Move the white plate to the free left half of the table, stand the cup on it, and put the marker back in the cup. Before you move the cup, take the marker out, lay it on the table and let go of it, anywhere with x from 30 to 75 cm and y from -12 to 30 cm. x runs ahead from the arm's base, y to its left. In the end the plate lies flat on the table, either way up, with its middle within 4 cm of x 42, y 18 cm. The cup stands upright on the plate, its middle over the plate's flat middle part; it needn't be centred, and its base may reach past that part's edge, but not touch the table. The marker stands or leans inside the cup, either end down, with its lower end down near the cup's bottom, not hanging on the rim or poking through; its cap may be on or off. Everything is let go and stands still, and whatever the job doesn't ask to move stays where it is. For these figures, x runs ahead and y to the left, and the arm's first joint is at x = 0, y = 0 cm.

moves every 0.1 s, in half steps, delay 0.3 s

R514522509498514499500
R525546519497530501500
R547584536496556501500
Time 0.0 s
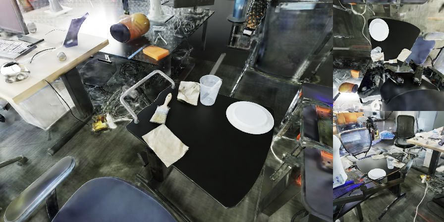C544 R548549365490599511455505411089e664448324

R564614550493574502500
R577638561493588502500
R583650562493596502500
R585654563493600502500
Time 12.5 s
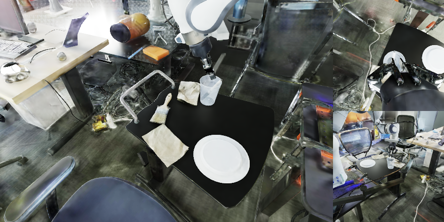C544 R546607410545590497494500400024e602480363

hold
R506524502499502502500
R514548502499506502500
R518560502499506502500
R519566500
R520562496
R521554494
R516536495
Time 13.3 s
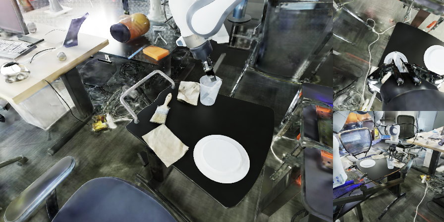C544 R547611411545589496493499400024e602481364

R510520495
R507508498505504504500
R504502499505504504500
R505502497505504504500
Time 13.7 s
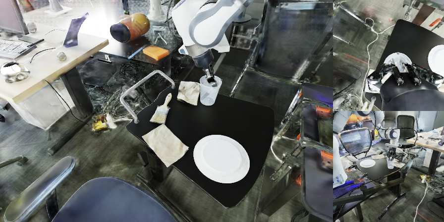C544 R550619411545589495492498400024e600484366

R505502497505504504500
R505502497506504502500
R505502497506504502500
R505502497504504501500
R505502497504504501500
R505502497504504501500
R505502497504504501500
R505502497504504501500
R505502497504504501476
R505500497503502503476
R504498499504502501479
R504496499504502501488
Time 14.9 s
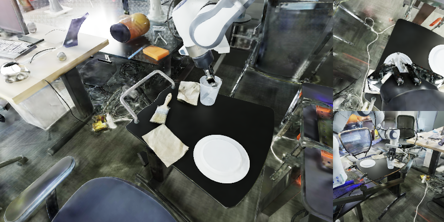C544 R550620411545589495492498400023e600484366

R504496499504500501489
R504496499502500501489
R504496499
R504496499
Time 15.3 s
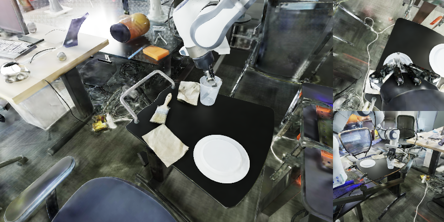C544 R550620411544590495491499400011e600484366

R504496499
R504496499
R511472499
R517448499
R520428498
R522414497
R521432494
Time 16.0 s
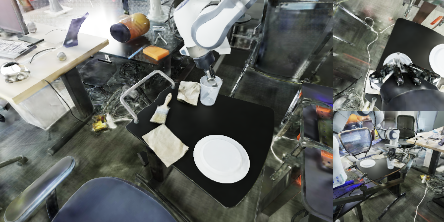C544 R550620411544590495491499400011e601483366

R520452492
R515474492
R513488494
R510492495
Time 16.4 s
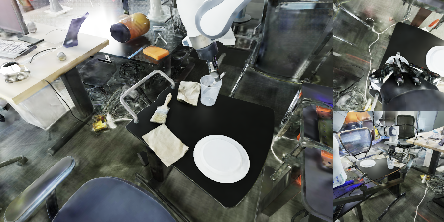C544 R552611411542591497490501400011e605478364

R507492498
R504490499
R504490499
R504490499
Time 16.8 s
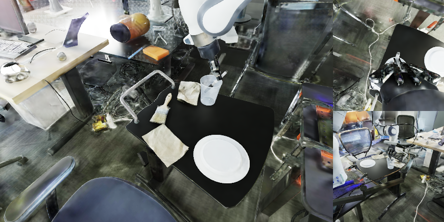C544 R553610411543590497490501400011e606476363

R504490499
R503490499
R503490499
R502490501
R502490501
R511458499
R517428499
R521384499503500509490
R522350497507502523490
R502376473510510541490
R480414451510518554490
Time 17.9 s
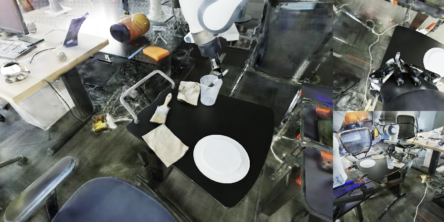C544 R553606411543590497490501401011e608474362

R451480423509528564490
R431528406506534567490
R420560403505536569490
R417572406504538571490
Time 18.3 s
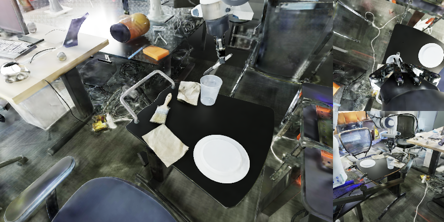C544 R551589410525597501484505401011e619462355

R420586417506534565490
R425598427511530558490
R431624440512522546490
R434648451516518537490
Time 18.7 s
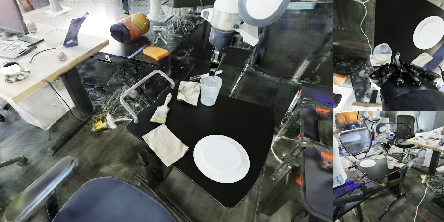C544 R538597396489599504467500405011e623459351

R440658464515514530490
R444660478517512525490
R452636493513510519490
R456610507510508514490
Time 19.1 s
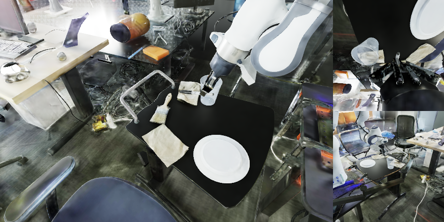C544 R530613386466593513458498409011e612466352

R461586517508506509490
R467570523504506506490
R472546522503506503490
R475530519
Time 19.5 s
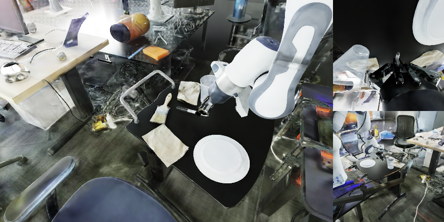C544 R527631380458589520456499410011e595482353

R478518516
R479512514
R481512513
R486512510
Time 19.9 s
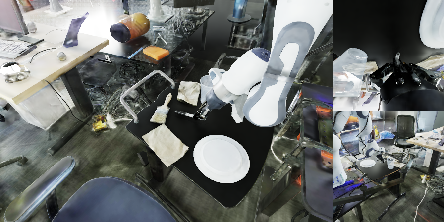C544 R526637382458588521455500410011e591489354

R491512508
R492512506
R492510506
R492510506
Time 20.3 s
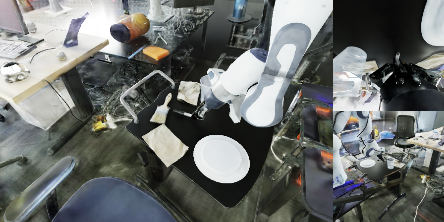C544 R524637382457588521455500411011e591490354

R492510506
R494510506
R493510508
R494510506
R494508504
R494508504
R494506504
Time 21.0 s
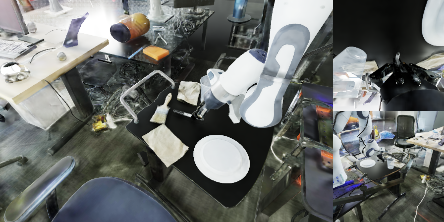C544 R524637383457588522454500411011e591490354

R494506504
R494506504
R496506505
R497506503
R497506503
R497506503
R497504503
R497504503
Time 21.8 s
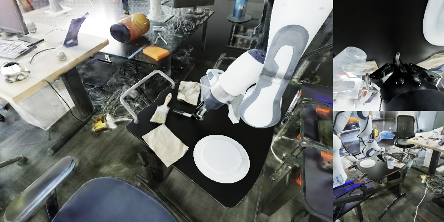C544 R524638383457588522454500411011e590491354

R497504503
R497504501
R497504501
R497504501
R499504502
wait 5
R500500500500498500523
R500500500500498500523
R500500500500498500523
R500500500500498500514
R500500500500498500505
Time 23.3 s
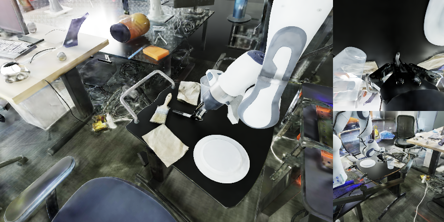C544 R523638383457588522453500411016e590491354

hold
hold
hold
hold
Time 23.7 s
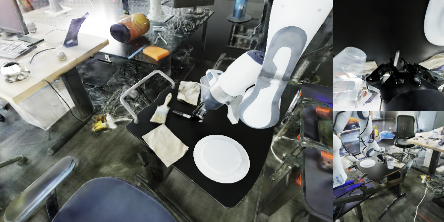C544 R523638383457588522453500411034e590491354

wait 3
R505468497
R508434494
R513386500495500488500
R520344502489500475500
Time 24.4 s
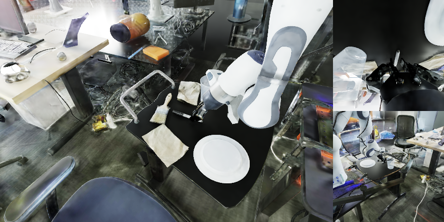C544 R524638383457588522454500411034e590490354

R534314513481502462500
R545294517477502455500
R573336534480506445500
R595390550484506438500
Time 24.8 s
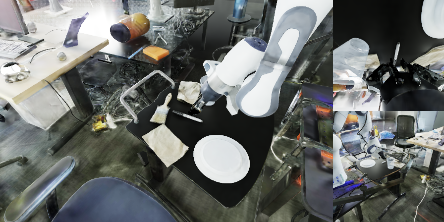C544 R522628386461590521455501411034e596482351

R595454556489506442500
R584498559494510448500
R552516536497510465500
R523516514499508479500
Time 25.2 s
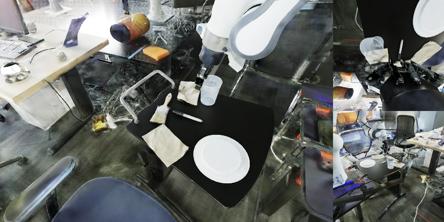C544 R530605394487598513456506410034e611464343

R505512497499508489500
R499506489500506494500
R499500489499508496500
R499496489499508496500
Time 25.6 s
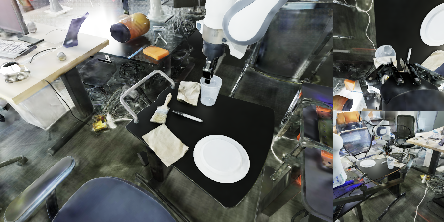C544 R539605402503599511457511410034e611464344

R499494489499508496500
R501496490499508496500
R502496488499508496500
R502496488499508496500
R502496488499508496500
R502496488499508496500
R502496488499508496500
R501496490501506496500
R500496494
